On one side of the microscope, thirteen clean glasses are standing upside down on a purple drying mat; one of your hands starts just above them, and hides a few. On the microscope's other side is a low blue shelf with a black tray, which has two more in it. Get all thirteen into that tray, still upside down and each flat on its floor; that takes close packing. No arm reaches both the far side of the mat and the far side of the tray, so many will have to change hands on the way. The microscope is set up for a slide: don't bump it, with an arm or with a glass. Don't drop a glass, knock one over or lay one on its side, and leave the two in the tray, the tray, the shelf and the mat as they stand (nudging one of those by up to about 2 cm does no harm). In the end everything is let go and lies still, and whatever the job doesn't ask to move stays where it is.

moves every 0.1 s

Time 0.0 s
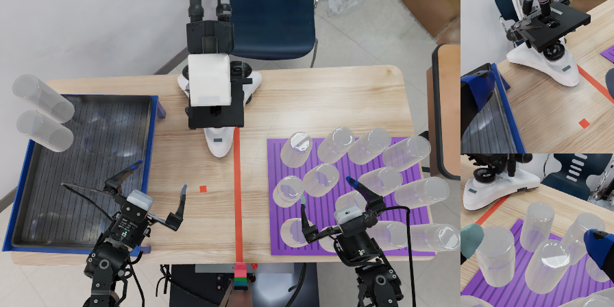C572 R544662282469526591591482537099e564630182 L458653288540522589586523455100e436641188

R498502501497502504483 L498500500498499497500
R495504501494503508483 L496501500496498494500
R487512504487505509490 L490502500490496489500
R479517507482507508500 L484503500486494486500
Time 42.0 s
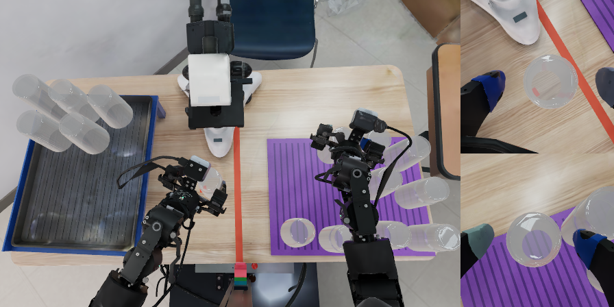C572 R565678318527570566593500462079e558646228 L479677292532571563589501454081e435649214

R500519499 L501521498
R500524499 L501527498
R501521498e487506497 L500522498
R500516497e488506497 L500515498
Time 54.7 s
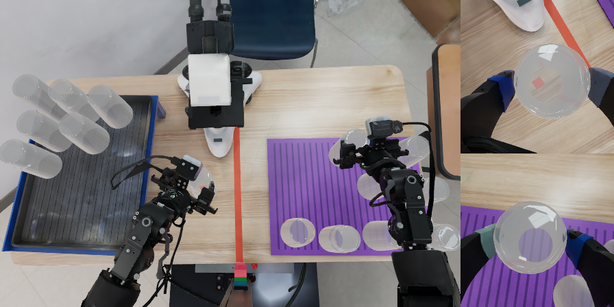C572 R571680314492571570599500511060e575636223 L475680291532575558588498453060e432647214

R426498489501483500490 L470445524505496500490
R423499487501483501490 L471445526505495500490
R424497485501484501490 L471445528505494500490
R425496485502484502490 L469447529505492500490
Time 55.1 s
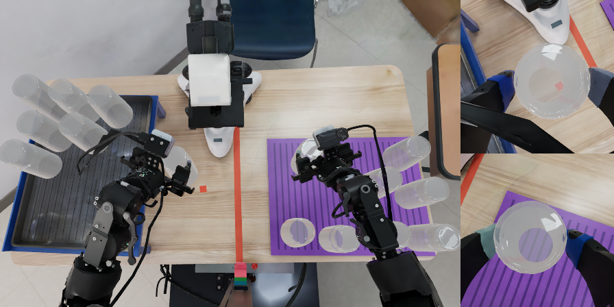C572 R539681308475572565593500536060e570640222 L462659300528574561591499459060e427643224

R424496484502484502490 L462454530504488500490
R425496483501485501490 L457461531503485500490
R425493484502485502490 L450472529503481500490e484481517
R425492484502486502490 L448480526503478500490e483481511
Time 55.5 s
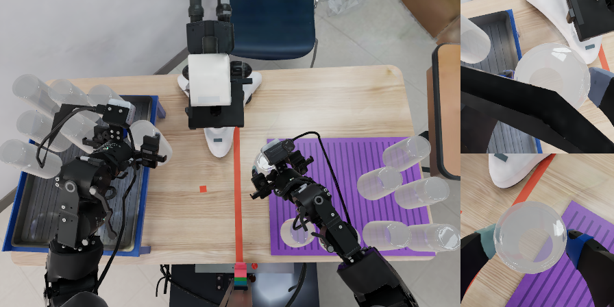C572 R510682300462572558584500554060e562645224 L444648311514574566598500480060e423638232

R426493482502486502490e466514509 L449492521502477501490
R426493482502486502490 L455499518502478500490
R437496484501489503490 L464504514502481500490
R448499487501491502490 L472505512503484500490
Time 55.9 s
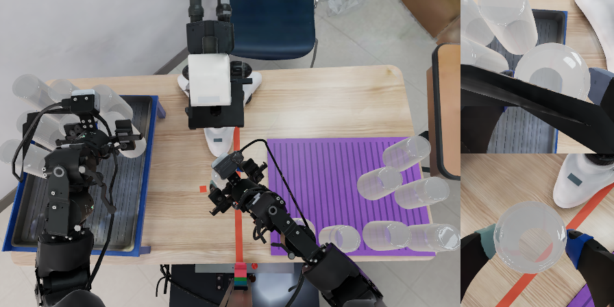C572 R484681292452571551573501568060e550649228 L428650316493574567600501509060e421636234

R467501492501495501490 L483504509503490500490
R478500496501497501490 L491503506502494500490e497497500
R490498501 L495498504502497500490e496496500
R495496502 L497495503
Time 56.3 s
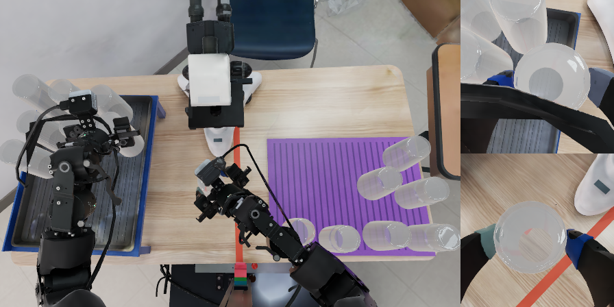C572 R477683290450572548570501571060e545650229 L425654317489574566599500516060e421636234

R497494504 L497492503
R498494503 L497492503503499501490
R498495503 L497492503503499501490
R497495503 L497492503
R498496503 L498493503
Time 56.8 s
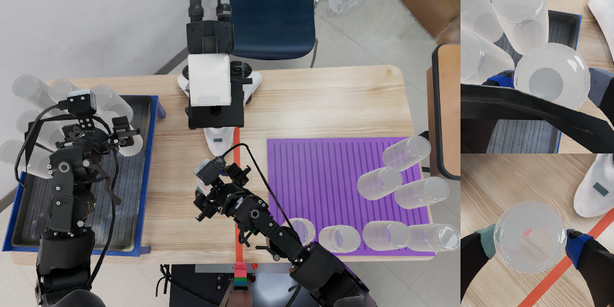C572 R477682290450571549570501571060e545650229 L425653318489573567599501516060e421636234

R499497502 L499495502
R499498501 L499497501
hold
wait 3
R500504500 L498501505
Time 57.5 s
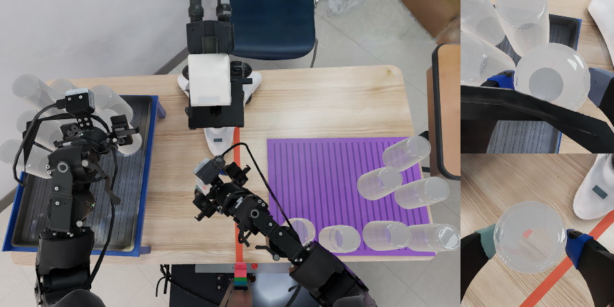C572 R477682291449570550570501571060e545650229 L424652318488572568599501517060e421636234

R501509500 L495502509
R501514498 L496510508
R501517496 L498519503
R501515496 L502520499
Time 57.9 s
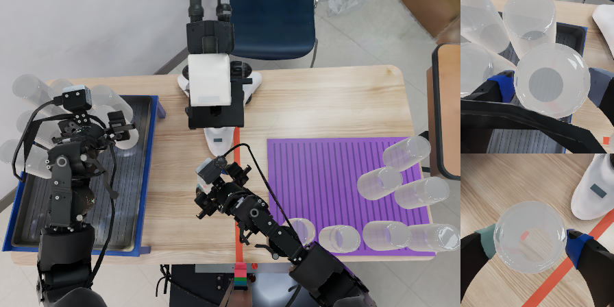C572 R477685292450570551572500570060e545650229 L422654321487571569598501518060e422636235

R501511496 L502517498
R500506496 L502510499
R499504496e503499502 L502506499
R499504496e503499503 L502505499
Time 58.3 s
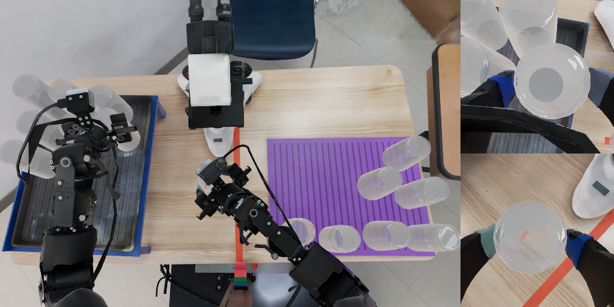C572 R477686291450570551571500570060e545650229 L422656321487571569598501518060e422637234

R501504498 L502505499
R502503499 L502505499
R502502499 L502505499
R501502500 L501503499
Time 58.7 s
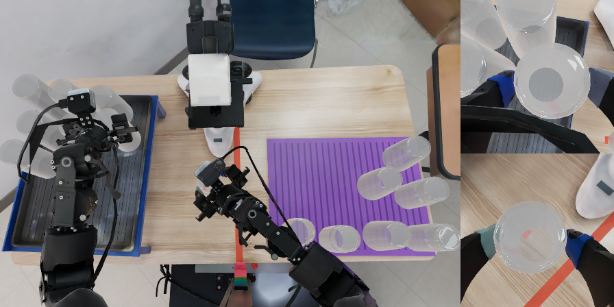C572 R476687291449570550571500571060e545650229 L422657321487572568598501518060e422637234

R501501499 L501502499
hold
hold
hold
hold
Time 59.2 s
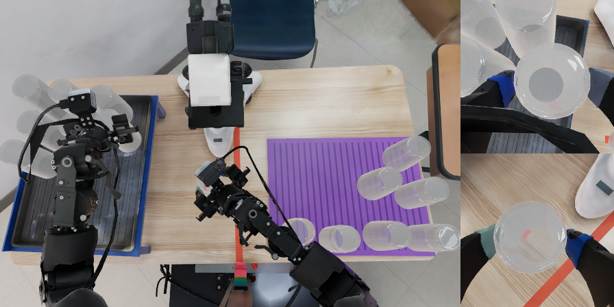C572 R477687291449570550571500571060e546650229 L422657321487572568598501517060e422637234

R500501500500500500528 L500500499500500499520
R500501500500500500528 L500500500500500500520
R507501495501498498520 L500498496499500500515
R514502489502496496500 L500496491
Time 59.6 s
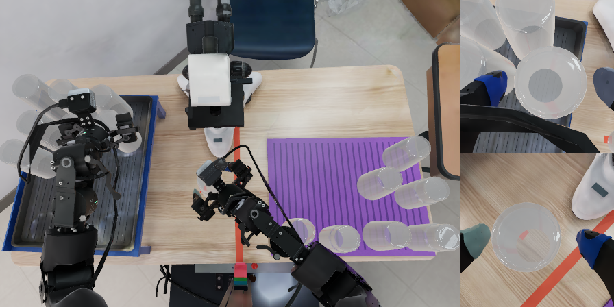C572 R478685291449569552570498571086e548649228 L423655321488572569599501517078e422637234

R534502484498502496500 L503489482499503500500
R549503479494508498500 L503484475499504501500
R566502489493516498500 L513486473499507500500
R573500500494521498500 L521490474499508500500
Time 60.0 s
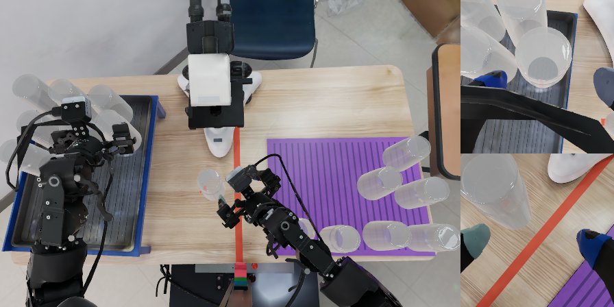C572 R498685287458573554579500561086e560646221 L426649312492571570600502510078e419635228

R576499506496524498500 L532502476498511500500
R577499505496524497500 L539512478498512499500
R577498504497525498500 L546523480497514499500
R576497505498525498500 L550529482498515499500e505507488
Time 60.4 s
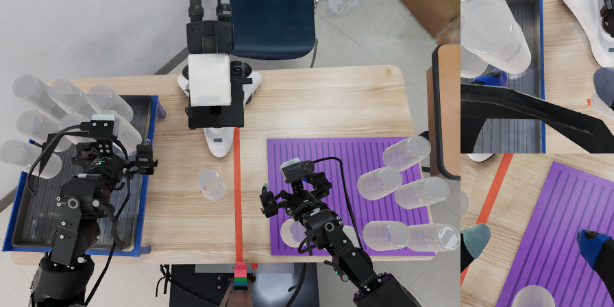C572 R528684290479576561595501531086e570640212 L441653305504572570600501493078e419637223

R576497503499526499500 L551532482498515499500e507508489
R577495503500527499500 L549533481498515500500
R578495502501527499500 L550533480498515499500
R578494502502526498500e501495485 L550533479498516499500
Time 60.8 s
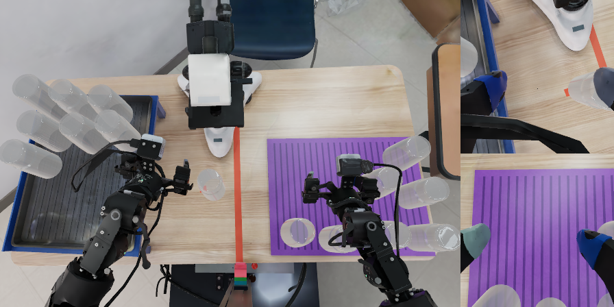C572 R557680293502575566600501495086e574636206 L460665299518572567596502473078e423641220

R578495499502525498500e498498487 L547529481499515499500
R576494497504525499500 L542527482499513499500
R564496496504521499500 L533523485499510499500
R554497495503517498500 L526521486499508499500
